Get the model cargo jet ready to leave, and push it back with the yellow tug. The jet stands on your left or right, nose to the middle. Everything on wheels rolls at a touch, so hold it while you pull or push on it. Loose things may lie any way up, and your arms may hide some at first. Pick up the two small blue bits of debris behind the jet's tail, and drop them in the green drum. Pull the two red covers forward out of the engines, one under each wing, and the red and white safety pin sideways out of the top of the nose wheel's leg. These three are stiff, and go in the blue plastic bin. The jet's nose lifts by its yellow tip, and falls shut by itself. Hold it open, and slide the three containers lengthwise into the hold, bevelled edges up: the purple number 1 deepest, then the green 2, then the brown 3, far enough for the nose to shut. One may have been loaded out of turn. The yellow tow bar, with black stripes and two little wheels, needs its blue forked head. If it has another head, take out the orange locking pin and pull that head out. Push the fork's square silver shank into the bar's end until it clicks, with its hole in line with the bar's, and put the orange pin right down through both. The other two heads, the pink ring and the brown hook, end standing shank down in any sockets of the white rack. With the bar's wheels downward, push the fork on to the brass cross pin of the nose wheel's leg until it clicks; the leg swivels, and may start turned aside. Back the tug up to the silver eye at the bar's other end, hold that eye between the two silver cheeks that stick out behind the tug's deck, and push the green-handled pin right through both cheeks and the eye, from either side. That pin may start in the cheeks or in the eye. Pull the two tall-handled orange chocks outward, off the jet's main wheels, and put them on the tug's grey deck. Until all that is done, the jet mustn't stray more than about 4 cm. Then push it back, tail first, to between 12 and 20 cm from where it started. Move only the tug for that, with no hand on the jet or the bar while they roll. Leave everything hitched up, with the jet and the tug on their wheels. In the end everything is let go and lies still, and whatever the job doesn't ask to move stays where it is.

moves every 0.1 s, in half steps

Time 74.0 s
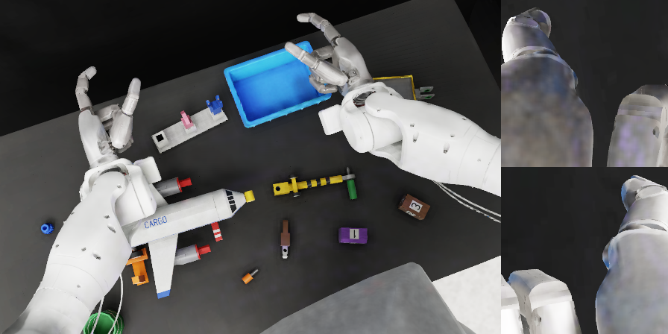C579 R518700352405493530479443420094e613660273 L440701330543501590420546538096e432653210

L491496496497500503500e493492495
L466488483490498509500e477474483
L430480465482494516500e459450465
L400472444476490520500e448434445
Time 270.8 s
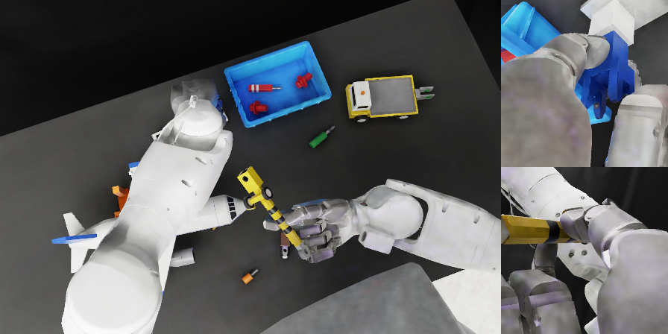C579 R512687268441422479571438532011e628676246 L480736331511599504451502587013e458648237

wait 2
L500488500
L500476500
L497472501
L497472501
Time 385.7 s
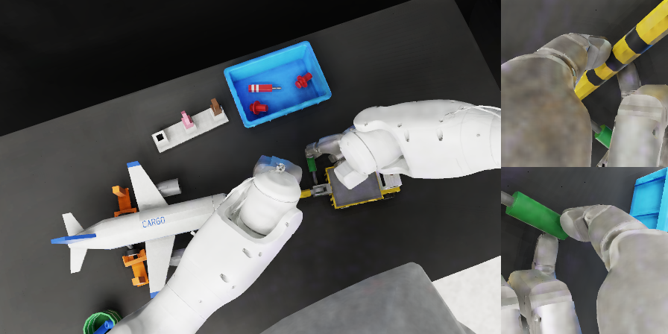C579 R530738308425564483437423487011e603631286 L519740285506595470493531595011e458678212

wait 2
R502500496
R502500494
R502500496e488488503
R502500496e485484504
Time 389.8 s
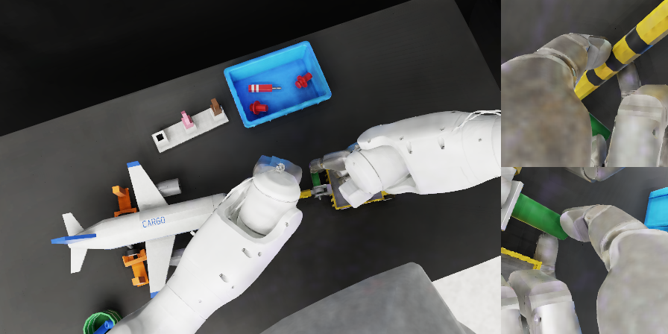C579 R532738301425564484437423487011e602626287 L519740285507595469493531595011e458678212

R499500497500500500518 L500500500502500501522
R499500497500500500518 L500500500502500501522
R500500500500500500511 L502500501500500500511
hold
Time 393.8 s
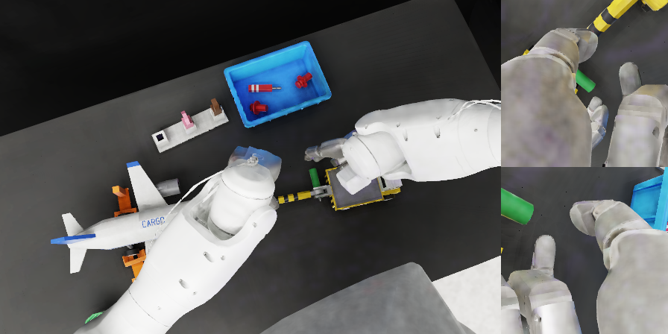C579 R531736306425564483437423487024e599624287 L509722286510596473491528596028e446671210

L482486490503496497500e471482487
L475484492505496498500
L478486491
L479486489503498497500
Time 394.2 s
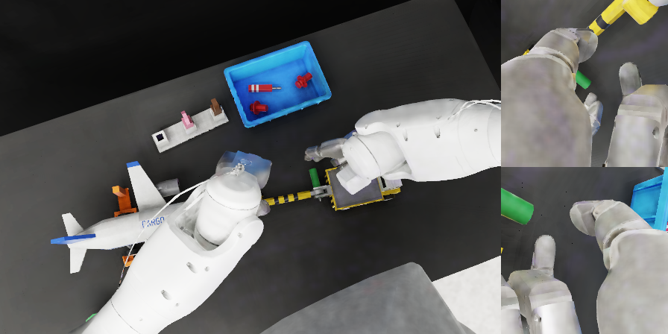C579 R531736306425564483437423487024e599624287 L504718284512596477489525596028e441669206

L488492493
L486494492
L483490488502498496500e475480487
L477490488503496497500e472478484
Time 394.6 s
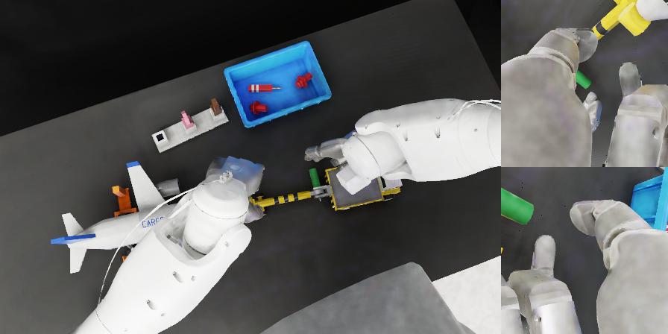C579 R531736306425564483437423487024e599624287 L501716281514596478489524596028e437666203

L474488489
L477490488503498499500
L486494492
L486496492503498499500
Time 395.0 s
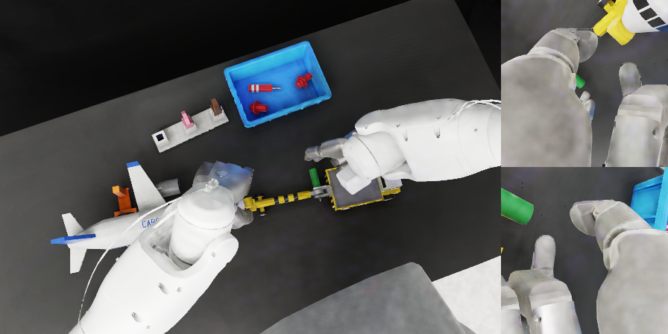C579 R531736306425564483437423487024e599624287 L497714279515597480487522597028e433664199

L481494488503498497500
L476494485503498497500
L476494485503496497500
L476494485
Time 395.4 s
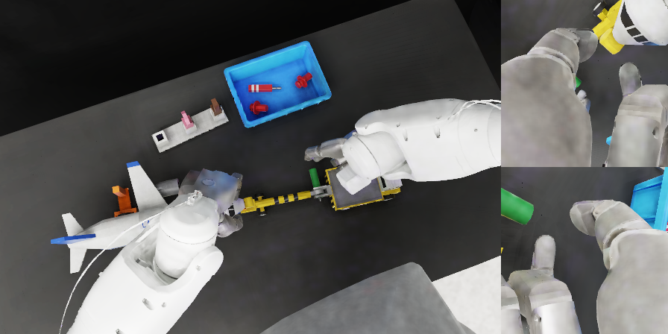C579 R531736306425564483437423487024e599624287 L492713276517597483486520597028e430662193

L481496488
L481496489503498497500
L478496486
L476498485503498499500
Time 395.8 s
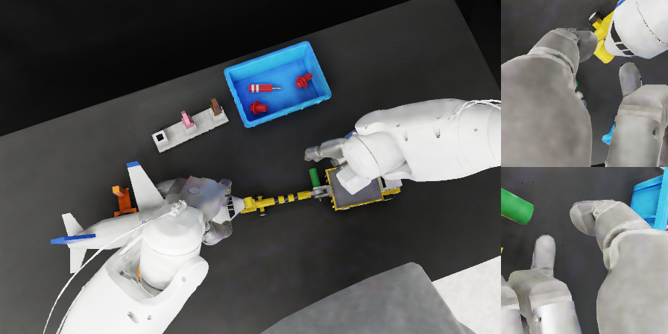C579 R531736306425564483437423487024e599624287 L487712273519597485485518597028e427659188

L478498486503498497500
L477498483
L476496485501496498500
L478498486503496499500
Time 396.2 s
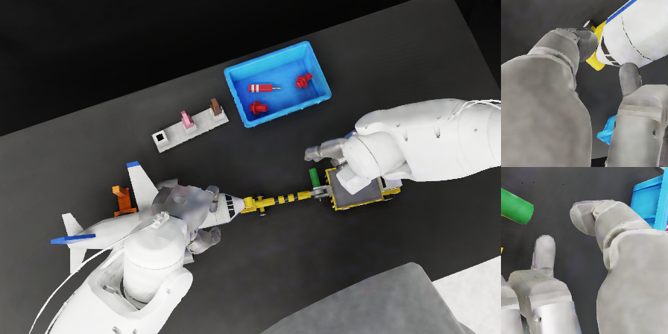C579 R531736306425564483437423487024e599624287 L482711270521597487483517597028e424655183

L478500484503498499500
L477500483503498497500
L476500485
L476500485503498499500
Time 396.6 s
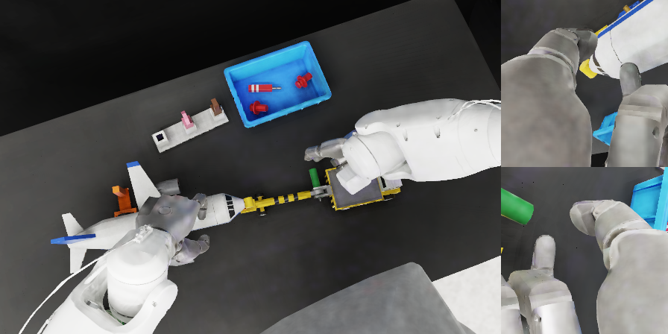C579 R531736306425564483437423487024e599624287 L477711267522597489482515597028e422651177

L481500488
L481502488501498498500
L480500487503498497500
L477502483
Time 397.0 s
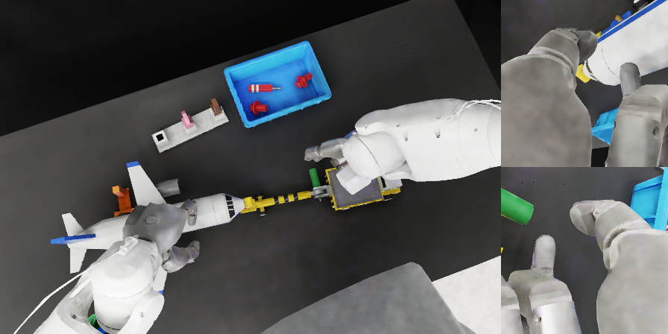C579 R531736306425564483437423487024e599624287 L473711264524597491481514597028e420648172

L477502483503498499500
L477502483503496497500
L485502489
L485504489
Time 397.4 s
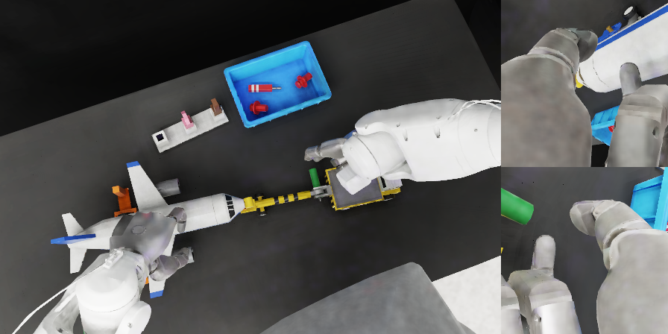C579 R531736306425564483437423487024e599624287 L469712261525597493480512597028e420644168

L481504488503498499500
L478504484503498497500
L477506482
L477506483503498499500
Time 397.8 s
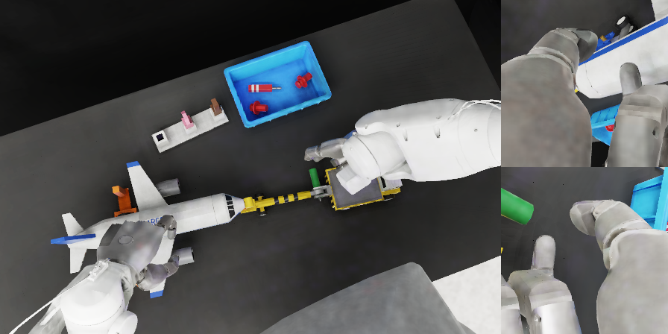C579 R531736306425564483437423487024e599624287 L464712258527596495479511597028e419639164

L481504488
L481506488503498499500
L480508485503498497500
L478510484502498496500
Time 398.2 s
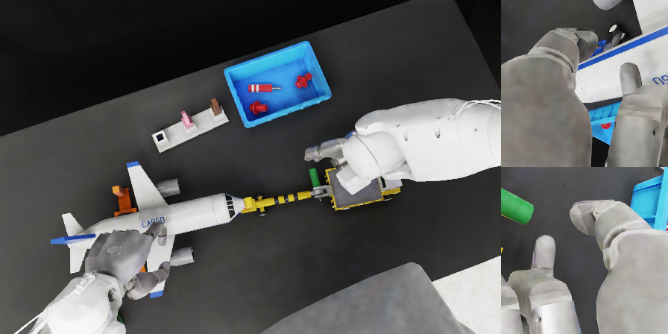C579 R531736306425564483437423487024e599624287 L460714255529596498477509597028e419636161

L478510484503498499500
L478508484503498499500
L480508485502498496500
L482510486503498497500
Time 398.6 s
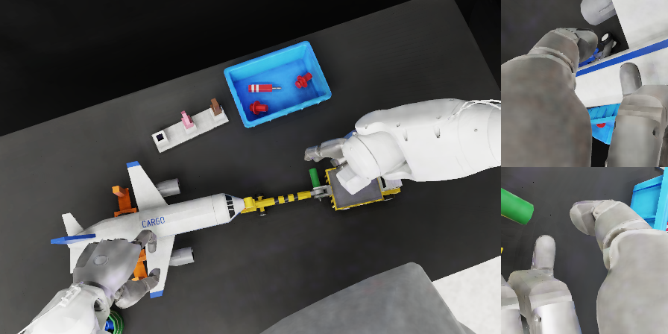C579 R531736306425564483437423487024e599624287 L456716252530595500476507597028e419632158

L480512485503496499500
L480514485503496499500
L480514485503498497500
L480512485
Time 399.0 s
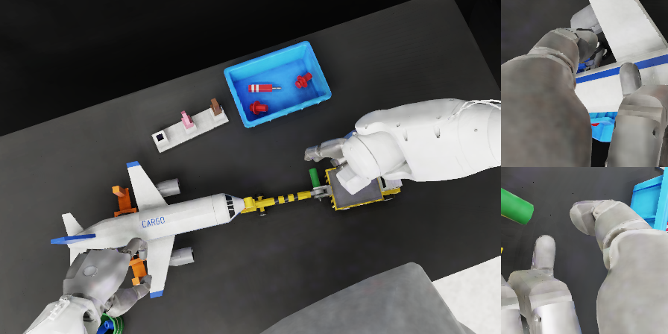C579 R531736306425564483437423487024e599624287 L452718249532595503474506596028e419630157

L487508490503498499500
L489512491
L488516488503498497500
L488514488
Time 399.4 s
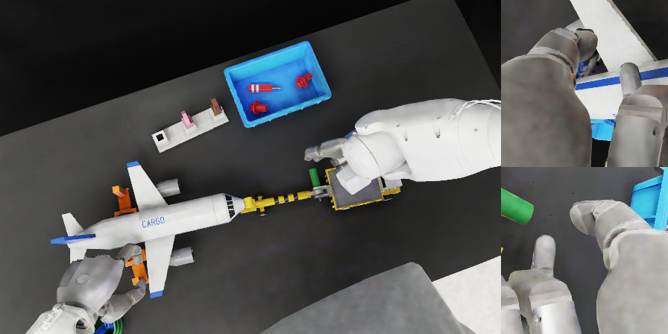C579 R531736306425564483437423487024e599624287 L449721246533594505472504596028e419629156

L489514491501498498500
L490512493503498497500
L492512492
L492510492
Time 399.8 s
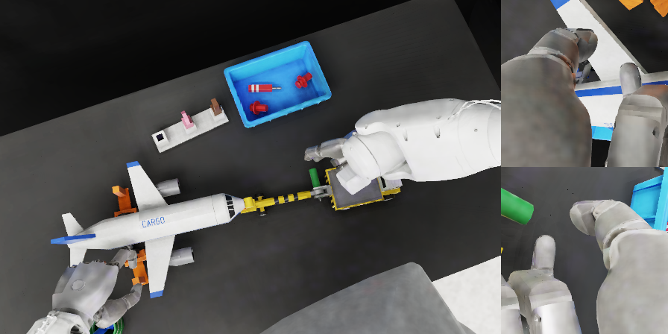C579 R531736306425564483437423487024e599624287 L446724245534594507471503596028e419629156

L493508495501498498500
L497506497
L497506497
L497508497503500499500
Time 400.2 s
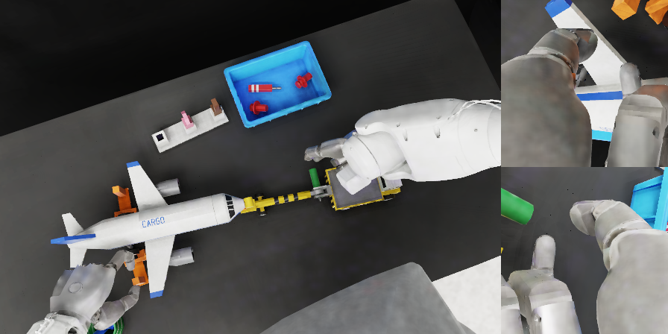C579 R531736306425564483437423487024e599624287 L445725244535593508470503595028e419630156

L497508497
L497508497
L499508497
L499506497503498499500
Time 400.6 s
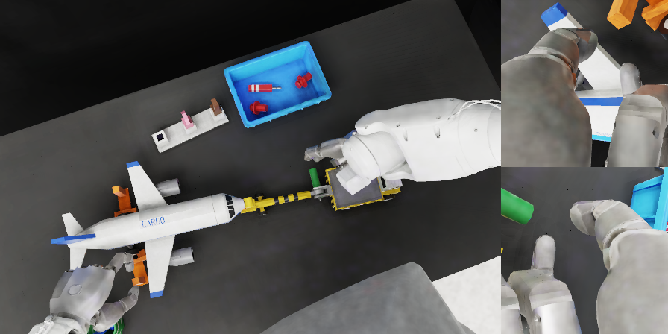C579 R531736306425564483437423487024e599624287 L445727243535593509470502595028e419630156

L499506497
L497506497
L497506497
L499506497
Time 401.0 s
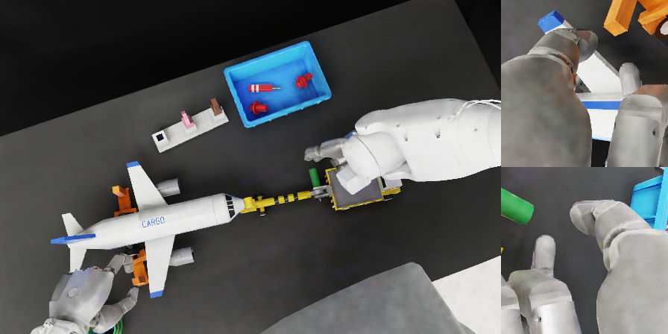C579 R531736306425564483437423487024e599624287 L444728243535593510469501595028e419631156

L499506497501500498500
L499506497
L499506497503500499500
L499506497
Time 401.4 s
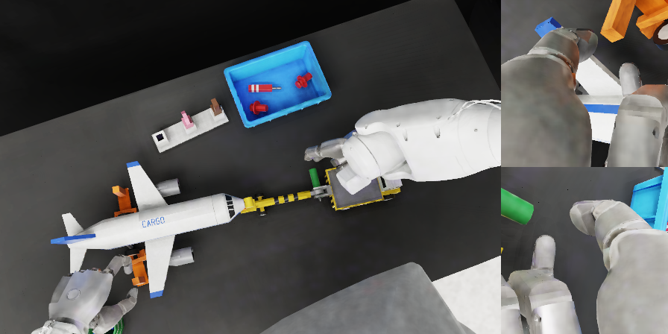C579 R531736306425564483437423487024e599624287 L443729242536593511469500595028e420631156

L498504499
hold
hold
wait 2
R495494496504490502509
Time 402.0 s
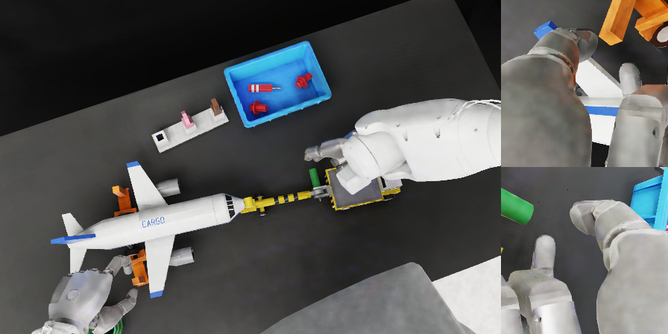C579 R531736306425564482438423486026e599623287 L443730242536593511469500595028e420631156

R488486493507480503509
R482482492509478504510
R482482490509478504507
R486486492507482503500
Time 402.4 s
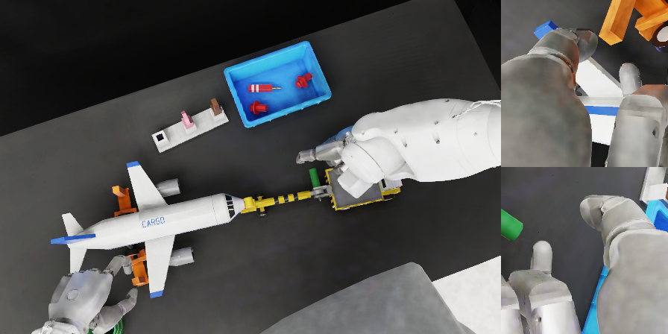C579 R527732304427563475443423472037e597620287 L443730242536593511469500595028e420631156

R483488493506484502506
R481488489506482502506
R481486489507482505500
R480486491507484505506
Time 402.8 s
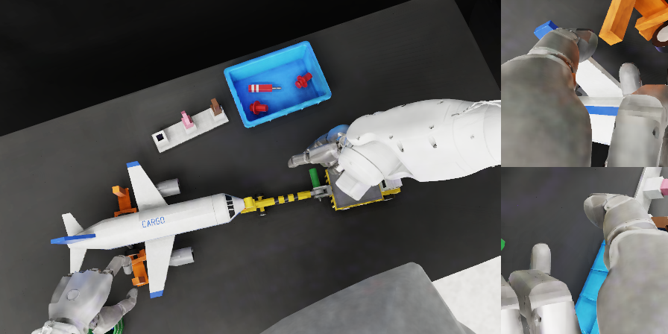C579 R523729302429563468450423461044e595618287 L443730242536593511469500595028e420631156

R478488491506484502506
R479490489506484501500
R479490489506486501508
R479488489506486502508
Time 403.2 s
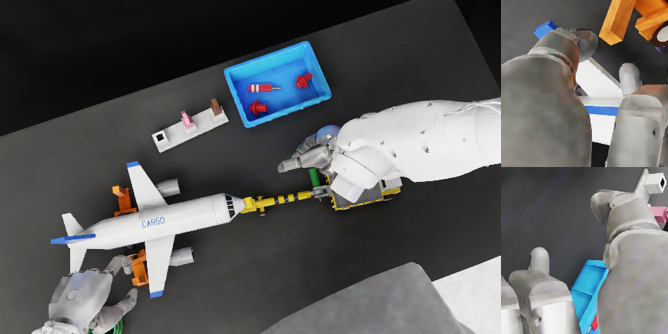C579 R519727299432564463455424452053e592616287 L443730242536593511469500595028e420631156

R479488489506484502500
R485492494504490502500
R483494493504490502506
R479492489506486502506
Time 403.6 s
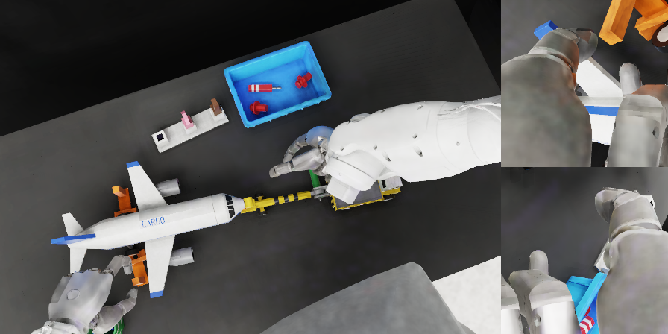C579 R515725297435564459461426446058e589615287 L443730242536593511469500595028e420631156

R477490488506486502500
R477490488504486500500
R476492490504486500505
R476492490506486502505
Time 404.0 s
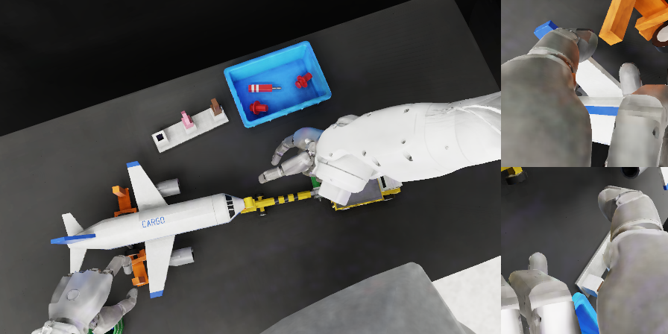C579 R510723295439565455468428439062e585613287 L443730242536593511469500595028e420631156

R477492488506486502500
R481492489504488500500
R478492491504488500508
R477492488504486500508
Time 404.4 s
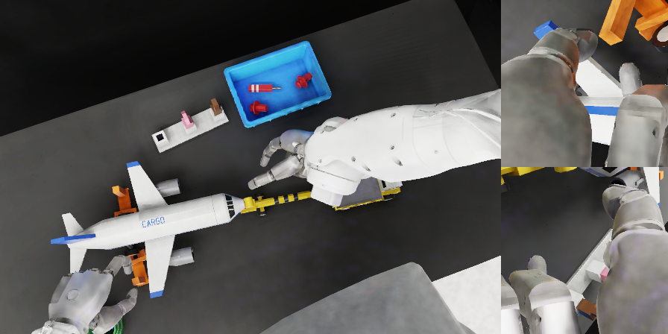C579 R505721292444567451474430434069e581612287 L443730242536593511469500595028e420631156

R477494488504486500500
R483496493504490502500
R484496491504490502500
R477494488504486500500
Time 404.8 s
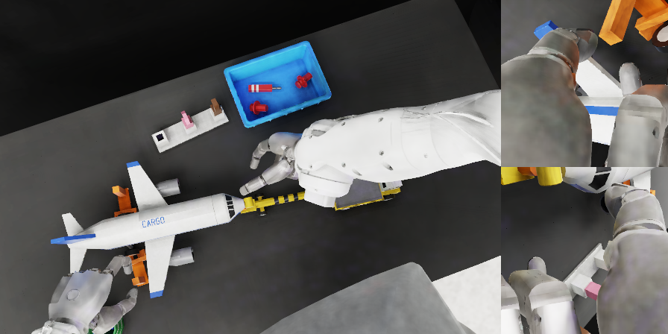C579 R501720290448568448481432429070e577611286 L443730242536593511469500595028e420631156

R475492487506486501500
R481494489504488500500
R478496491504488500500
R477496488506486501500
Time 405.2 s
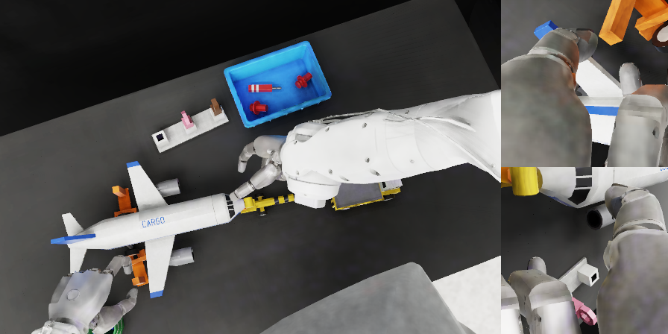C579 R496719288453570446488435425071e573610285 L443730242536593511469500595028e420631156

R478496486506484501500
R479496489504486500500
R481496489504488500500
R481496489506486501500
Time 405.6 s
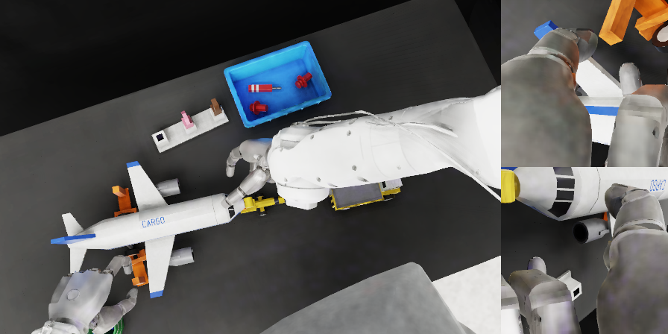C579 R491718285459573445496438422071e569610284 L443730242536593511469500595028e420631156

R481498489506486501500
R484498491504490500500e499512502
R486498492503490499500e503514503
R488502493503490499500
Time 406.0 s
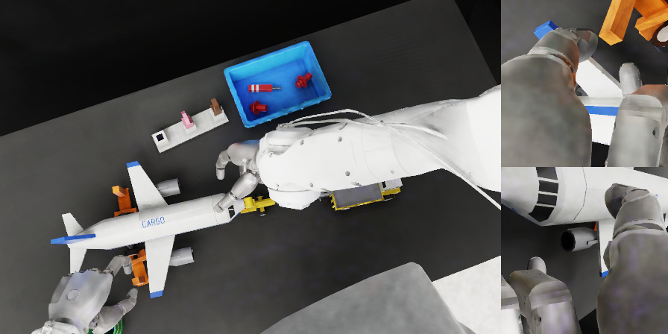C579 R488718284464575444503441419071e567611284 L443730242536593511469500595028e420631156

R486502492504490500500
R488500493504490500500
R490500493503492499500
R492500494503492499500e501510503
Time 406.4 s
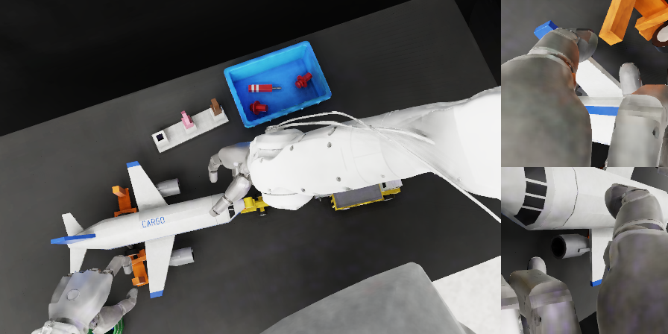C579 R485718282468576444508443418071e564611283 L443730242536593511469500595028e420631156

R492502494504492500500e505512504
R493504495503494499500
R493502495503494499500
R493502495503494499500
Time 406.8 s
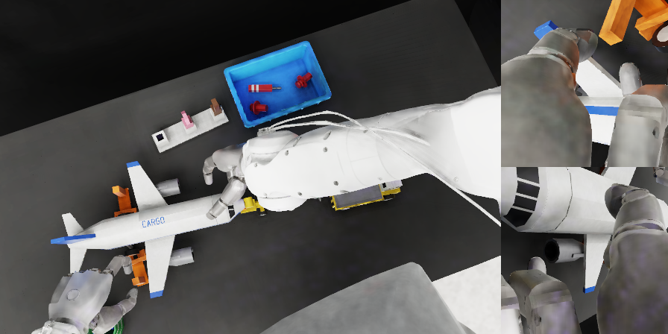C579 R484718281471578444512445417071e564613283 L443730242536593511469500595028e420631156

R493500495503494499500
R495502496503494499500e503510503
R495502496503494499500e505512504
R495502496502494501500
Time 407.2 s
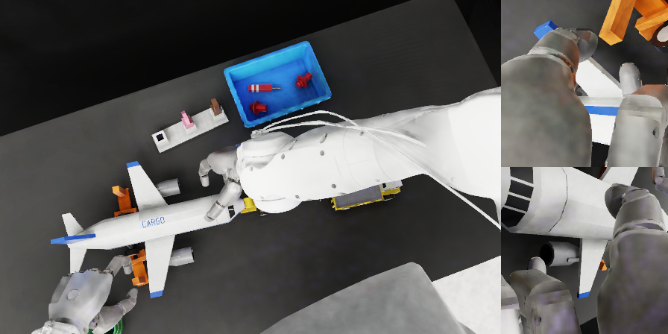C579 R482718281474579445515447417071e563614283 L443730242536593511469500595028e420631156

R497500497
R497502497503496499500
R495502496503494499500
R493502495503494499500
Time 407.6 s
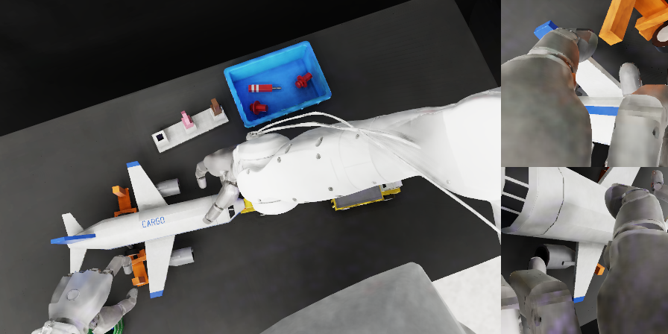C579 R481718280477580445518448416071e562614283 L443730242536593511469500595028e420631156

R493502497503494499500
R495502496503494499500e503512503
Re508510506
hold
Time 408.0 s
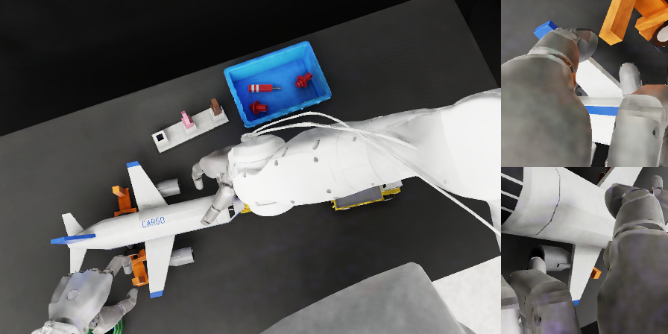C579 R480718279479581446521450416071e562615283 L443730242536593511469500595028e420632156

hold
hold
R501508498 L503506499501498498495
R500512496 L503512499501498498495
R501512494 L503514499
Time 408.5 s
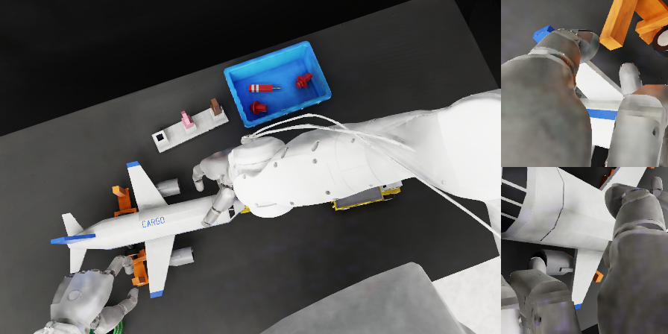C579 R481720279479581446520449416071e562616283 L444731242537592512468500595026e420633156

R500510496 L503512499
R500510496 L503510499
R500510496 L502508501500498500500
R499508497e507516505 L502508501
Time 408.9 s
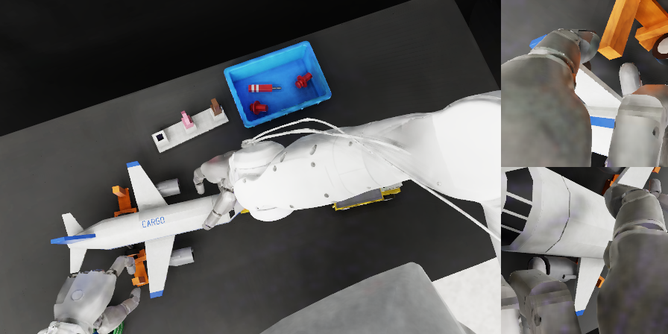C579 R481722278479581446521449416071e561618283 L444733242537592512468500595026e420634157

R499504497e509514504 L501506498
R501506498499500502496 L501506498
R499506497 L500506500
R499506497 L502506501500498500500
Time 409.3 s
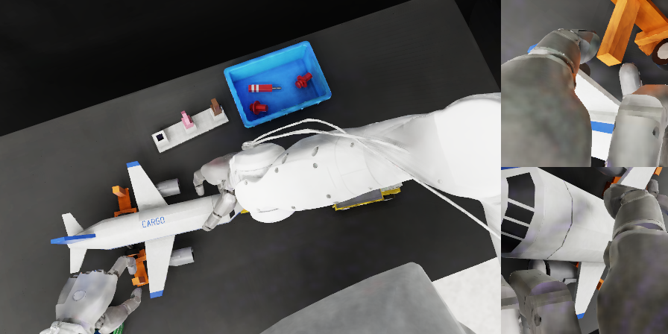C579 R481723277478581445521449416069e562620283 L444734242536592512467500595026e420635157

R499506497 L503506499
R499506497 L501506498
R499506497 L500508500
R499506497 L502508501
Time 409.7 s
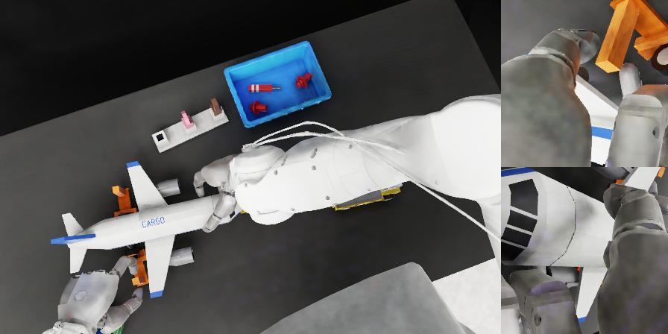C579 R481725276478581445521449416069e562621283 L445736242536592513467500594026e420636158

R499508497 L503506499
R499508497 L501506498500498500500
R499506497 L500506500
L500504500
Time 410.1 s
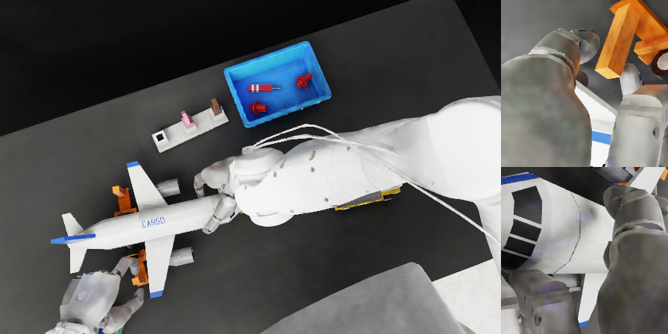C579 R481726276478581445521449416069e562622283 L445737242536592513466500594026e420637158

R500502500500498500495 L500502500500498500495
R500500500500498500495 L500502500500498500495
R500500500500500500493e507506503 L500500500500500500493
R500500500500500500493e507508503 L500500500500500500493
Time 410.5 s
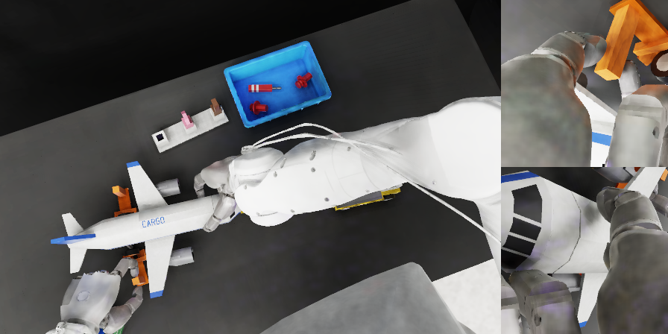C579 R480726276479581445522449417059e562623283 L445737242536592513466500594015e420637158

R501502498500500500493 L500500500500500500494
R500500500500500500493 L500500500500500500495
R500500500500500500493 L501500498500500500495
R500500500500500500495 L501500498498500499495
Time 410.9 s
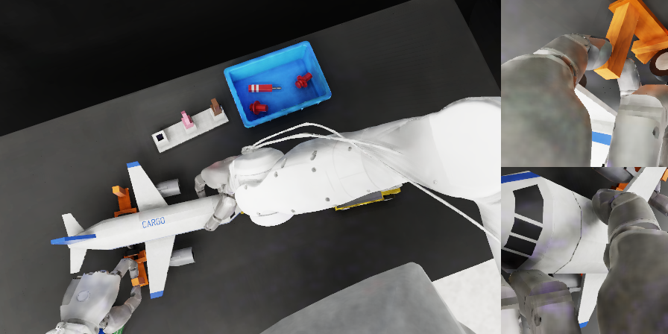C579 R481726276479581445522449417054e562623283 L445737242536592513466500594010e420637158

R500500500500500500495 L500500500498500499495
R500500500500500500507 L501502498500500500495
L501502498500500500507
hold
